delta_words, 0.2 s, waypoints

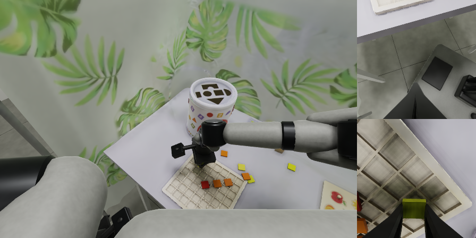R 86 592 345, 0 100 -1, -11 1 99, 25. L -130 594 119, 60 71 37, 53 0 -85, 0. Base. Camera 619, 0 72 69, 100 0 0

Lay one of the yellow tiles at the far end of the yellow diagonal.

R down 1 away 2 close 4 L right 0 tipaway 0 B500500500
